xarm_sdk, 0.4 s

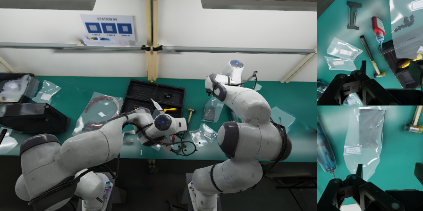R 541 -430 224, 8 -2 -100, 18 98 0, 83. L 282 -130 239, 27 -23 -94, 64 77 0, 70. Camera -99 -24 1189, 50 -2 -87, 0 -100 2
right.set_servo_cartesian([540.7, -430.2, 224.3, -180.0, 4.9, 169.7])
right.set_gripper_position(798)
left.set_servo_cartesian([282.2, -129.9, 239.4, 179.9, 20.7, 140.3])
left.set_gripper_position(673)

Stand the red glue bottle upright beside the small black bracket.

right.set_servo_cartesian([540.7, -430.2, 224.1, -180.0, 4.9, 169.7])
right.set_gripper_position(797)
left.set_servo_cartesian([282.9, -131.2, 239.1, 180.2, 20.0, 140.3])
left.set_gripper_position(677)
